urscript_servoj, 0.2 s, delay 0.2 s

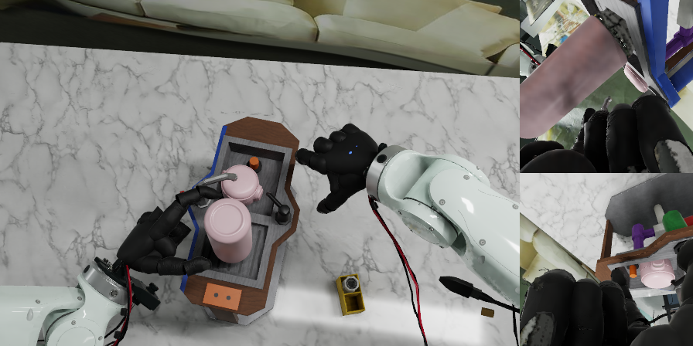R joints 12 -32 -19 -107 -5 -7 21, 466 -112 291, -30 39 -87, -90 -42 13, 65, tips -10 -107 197, -2 -188 195, -10 -138 116, 11 -132 107, 20 -121 92. L joints -10 -30 61 -128 -22 -13 65, 356 56 311, 0 -99 12, 100 -1 -5, 84, tips -37 105 195, -31 206 200, -10 135 108, 3 134 100, 19 124 93. Camera 168 -31 1122, 34 3 -94, 8 -100 0
servoj([0.2166, -0.5591, -0.3355, -1.8643, -0.0863, -0.1228, 0.3696]) # right
rq_move(73) # right
set_thumb([-0.010, -0.107, 0.197]) # right
set_index([-0.002, -0.188, 0.195]) # right
set_middle([-0.010, -0.138, 0.116]) # right
set_ring([0.011, -0.132, 0.107]) # right
set_little([0.020, -0.121, 0.092]) # right
servoj([-0.1702, -0.5171, 1.0663, -2.2412, -0.3758, -0.2248, 1.1333]) # left
rq_move(33) # left
set_thumb([-0.037, 0.105, 0.195]) # left
set_index([-0.031, 0.206, 0.200]) # left
set_middle([-0.010, 0.135, 0.108]) # left
set_ring([0.003, 0.134, 0.100]) # left
set_little([0.019, 0.124, 0.093]) # left

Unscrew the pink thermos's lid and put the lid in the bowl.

rq_move(70) # right
set_index([-0.002, -0.187, 0.195]) # right
set_ring([0.010, -0.132, 0.107]) # right
servoj([-0.2538, -0.4097, 1.1236, -2.1808, -0.3430, -0.3316, 1.0380]) # left
rq_move(28) # left
set_thumb([-0.036, 0.105, 0.195]) # left
set_index([-0.030, 0.206, 0.200]) # left
